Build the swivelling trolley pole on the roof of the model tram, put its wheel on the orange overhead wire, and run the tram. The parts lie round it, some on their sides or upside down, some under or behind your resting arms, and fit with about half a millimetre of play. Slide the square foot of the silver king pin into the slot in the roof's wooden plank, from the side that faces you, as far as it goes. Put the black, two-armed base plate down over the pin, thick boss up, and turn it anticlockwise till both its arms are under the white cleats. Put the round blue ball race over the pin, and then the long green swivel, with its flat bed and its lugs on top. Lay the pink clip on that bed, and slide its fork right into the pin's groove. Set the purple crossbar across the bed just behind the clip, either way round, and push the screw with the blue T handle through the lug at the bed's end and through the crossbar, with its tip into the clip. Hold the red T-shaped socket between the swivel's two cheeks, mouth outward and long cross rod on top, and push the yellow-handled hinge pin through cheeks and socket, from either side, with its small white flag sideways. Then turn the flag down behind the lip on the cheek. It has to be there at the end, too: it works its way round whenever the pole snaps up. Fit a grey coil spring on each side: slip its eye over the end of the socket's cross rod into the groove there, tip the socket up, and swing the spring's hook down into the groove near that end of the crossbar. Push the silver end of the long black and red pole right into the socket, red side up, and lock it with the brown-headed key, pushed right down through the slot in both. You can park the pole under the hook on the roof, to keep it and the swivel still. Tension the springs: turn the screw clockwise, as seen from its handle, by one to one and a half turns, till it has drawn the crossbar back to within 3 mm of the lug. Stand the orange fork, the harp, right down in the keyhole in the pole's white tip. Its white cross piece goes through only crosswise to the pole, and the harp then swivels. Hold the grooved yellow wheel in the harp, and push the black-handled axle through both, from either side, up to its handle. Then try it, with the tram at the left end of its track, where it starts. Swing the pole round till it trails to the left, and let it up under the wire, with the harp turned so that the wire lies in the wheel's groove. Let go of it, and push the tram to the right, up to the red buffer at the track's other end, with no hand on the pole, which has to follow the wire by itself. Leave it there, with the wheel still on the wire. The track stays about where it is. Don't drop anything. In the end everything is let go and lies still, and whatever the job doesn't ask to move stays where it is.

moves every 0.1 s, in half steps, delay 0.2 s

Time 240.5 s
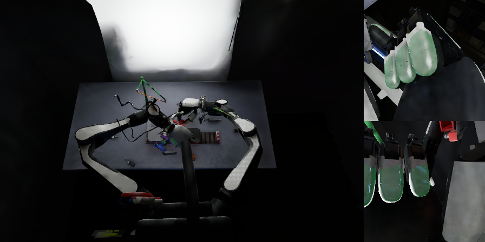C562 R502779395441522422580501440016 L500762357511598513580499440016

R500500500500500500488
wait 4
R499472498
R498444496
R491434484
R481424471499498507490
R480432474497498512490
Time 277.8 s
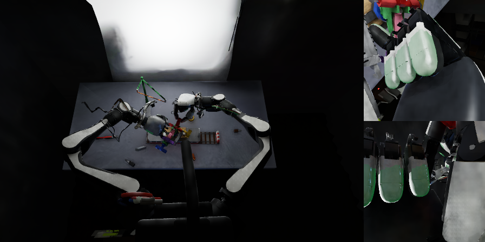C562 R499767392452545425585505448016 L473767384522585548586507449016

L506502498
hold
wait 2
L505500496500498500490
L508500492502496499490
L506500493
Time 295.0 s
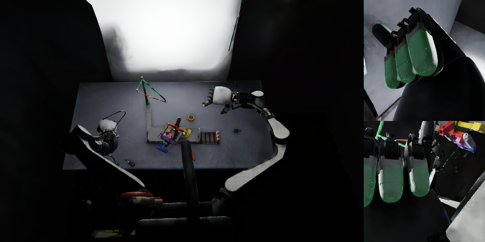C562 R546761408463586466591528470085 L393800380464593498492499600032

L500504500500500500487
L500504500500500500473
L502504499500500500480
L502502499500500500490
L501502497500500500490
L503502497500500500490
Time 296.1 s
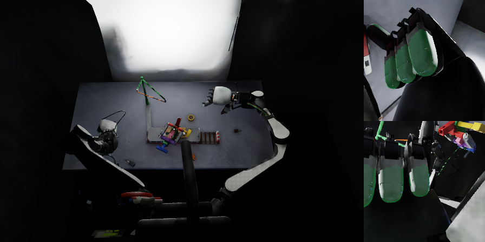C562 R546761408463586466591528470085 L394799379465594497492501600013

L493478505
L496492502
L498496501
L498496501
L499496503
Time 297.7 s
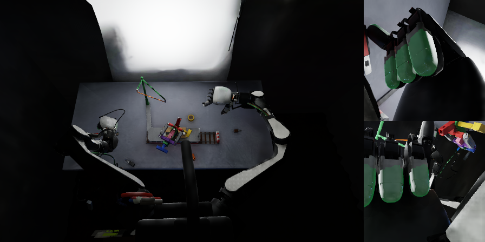C562 R546761408463586466591528470085 L396790380463593502497497600013

L592396517524546511490
L592396517523546512490
L590396516521546513490
L590396516523546512490
L587396515523546514490
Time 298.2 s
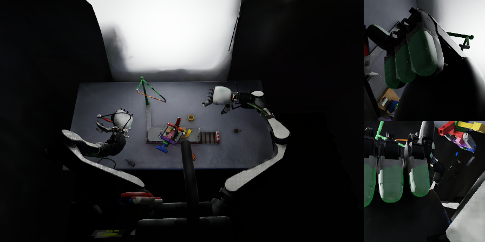C562 R546761408463586466591528470085 L420766385460584536541481589013

L587402515523546514490
L588404517523546512490
L587424519523544512490
L586442522523544512490
L592472522521546513490
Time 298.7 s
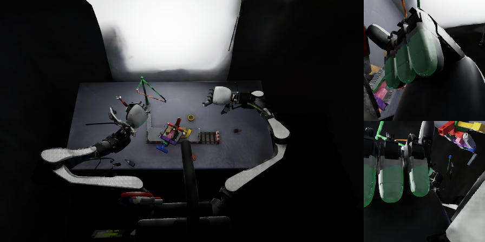C562 R546761408463586466591528470085 L444743389473570566576473559013

L593490523523546512490
L598512521520548511491
L601524522520550511491
L603530523521550513491
L605532522520550511491
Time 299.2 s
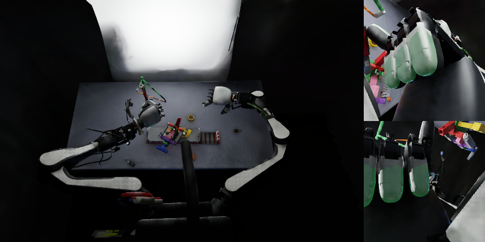C562 R546761408463586466591528470085 L465738394496553584595476520013

L607530522520550511491
L607528522520550511491
L608528523520550511491
L610526523522550510491
L597522519518544507491
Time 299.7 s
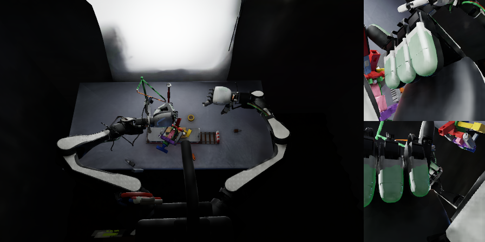C562 R546761408463586466591528470085 L487745398526539588596489476013

L584520514513536505491
L560514509509524505491
L544510505505518502491
L525504502503510501491
L512502502
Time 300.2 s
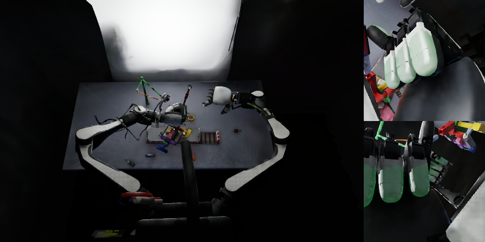C562 R546761408463586466591528470085 L504749402549531582586501448013

L506500499
L504500500
L504502498
L504502498
hold
hold
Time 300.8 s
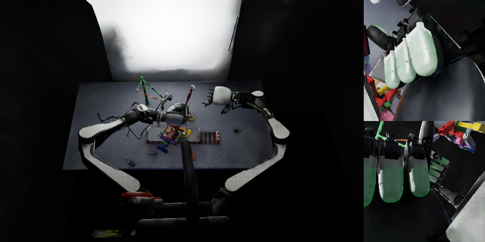C562 R546761408463586466591528470085 L506749402551531580584502446013

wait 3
L494504501
L488506498502498499491
L486508497
L485512496501496502491
L486508497
L491504499
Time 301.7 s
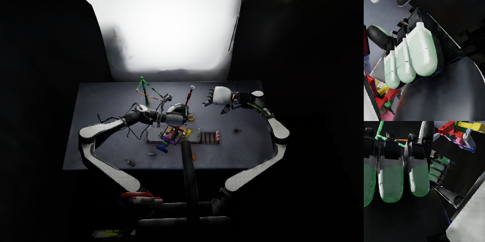C562 R546761408463586466591528470085 L506750402551530581584502446013

L494500501
hold
hold
hold
hold
hold
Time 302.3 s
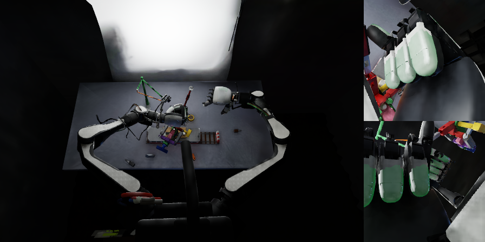C562 R546761408463586466591528470085 L504751402550530581585502447013

hold
L498500501
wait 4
L504500498
L507502497
L506502498
L504502498
hold
hold
hold
L498504496
L494508496
L493510494
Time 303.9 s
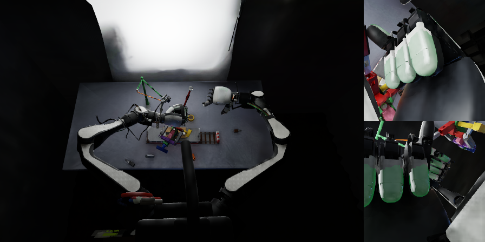C562 R546761408463586466591528470085 L504751402549530582585503447013

L495510493
L496510491
L496510491
L494510492
L494510492
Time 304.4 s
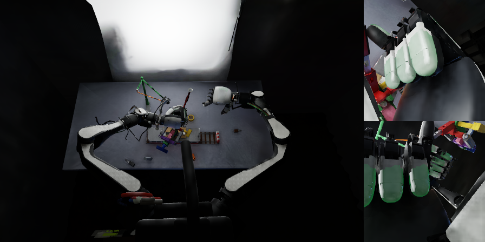C562 R546761408463586466591528470085 L503754400550530582585503447013

L495510493
L495510493
L494512492
L494510492
L494512492
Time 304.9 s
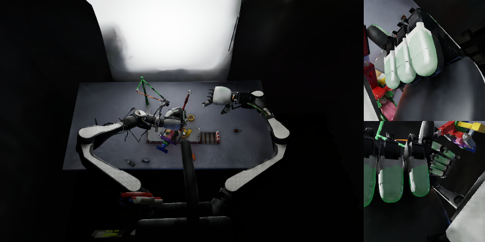C562 R546761408463586466591528470085 L503756399550529582585503447013

L494512492
L495512493
L495512493
L494512492
L494514492
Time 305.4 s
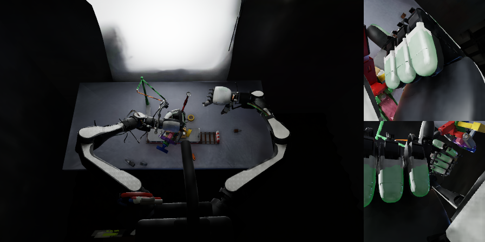C562 R546761408463586466591528470085 L502758397550529582585502448013

L495510493
L497504499
hold
hold
L499502498500500500516
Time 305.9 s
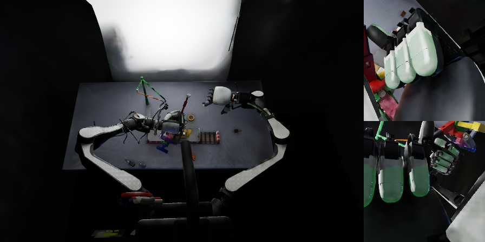C562 R546761408463586466591528470085 L501759396550529582585502447013

L499502498500500500516
L497502499500500500513
L500500500500500500508
L500500500500500500506
L500500500500500500505
L500498500500500500505
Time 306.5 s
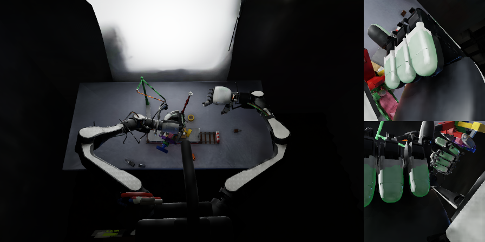C562 R546761408463586466591528470085 L501760396550530582585502448018

hold
hold
hold
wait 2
R493486488503502501489 L491482484500500500505
R483472477504502500489 L481464471500500500505
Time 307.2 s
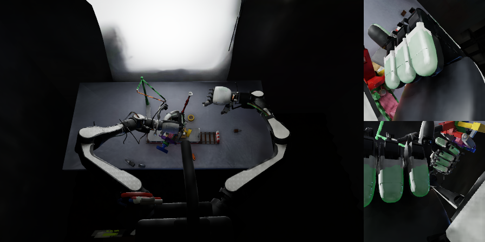C562 R546761408463586466591528470085 L501760396550530582585502448019

R473452457516510506472 L455456467486492502514
R469440448527520512476 L434454472469484504513
R464444446526532511473 L424460485464480507522
R461454454521540504484 L424466496462478508519
R455472467515542494484 L426474501459476507526
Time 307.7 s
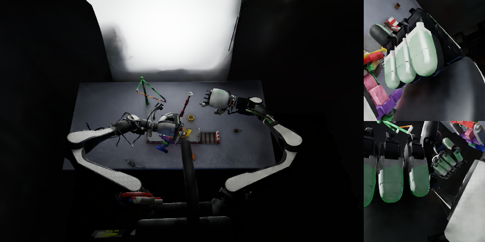C562 R538752402456588483587537468058 L493754389545544578588496452027

R451484473508540488490 L427474503461478506521
R448492481498532479493 L427474503461478506527
R444500481487526475500 L426474506461478506521
R443500498496518469500 L427474507461476506527
R454500500496508480500 L452480510480484504522
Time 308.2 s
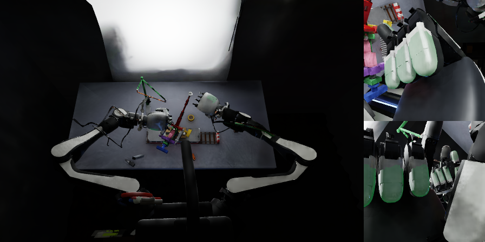C562 R528747397464593505577533446038 L477750386528575560595487472054

R470498496492492491500 L481486511498494501516
R467498499483492486500 L470490502484492503510
R451498512471488482500 L462490497471488504514
R431498527466478476500 L459482507473486503513
R413496535471472484500 L471486508483490501513
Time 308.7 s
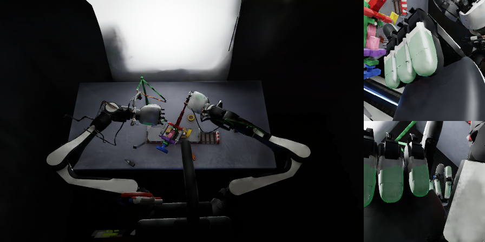C562 R523747398479598507579521442038 L468748386519587546598487484072

R410494543478474494500 L483490507489494500510
R436500538487484501500 L493496503496498500507
R461504530494492501500 L497498503500500500506
R478504514 L501498502500500500505
R491504504
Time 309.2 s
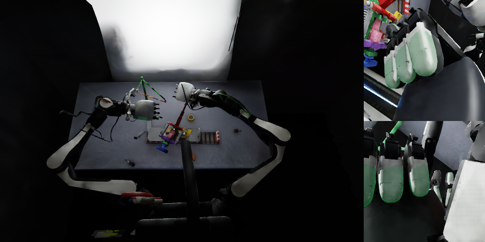C562 R510746408491599490588503453038 L461746387514593533599487495083

hold
hold
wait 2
R496512502
R494524502498498501500
R496528500
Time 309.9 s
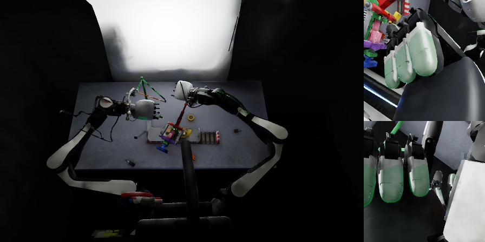C562 R509746410491599489588503453038 L461745387514593534599487495084

R497524497
R497520499
R497512499
R497510499
R498512501
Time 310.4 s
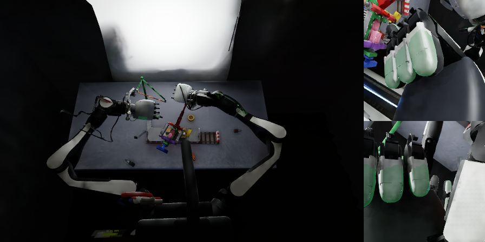C562 R508752409491599487589502454038 L461745387514593534599487495084

R498516501
R499516498
R497510499
hold
hold
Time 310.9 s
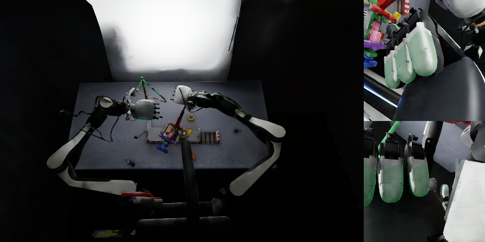C562 R508755409491599487589502454038 L461745387514593534599487495084

R498498501500500500464
R500498500500500500464
R501498502500500500478
R501500502500500500493
R501500502500500500493
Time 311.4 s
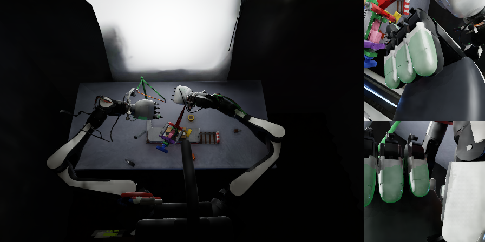C562 R508756409491599487589502454011 L461745387514593534599487495084

R500500500500500500493
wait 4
R519508498493514505493
R538516497486526508493
R543520494485530511493
R544520492485528511493
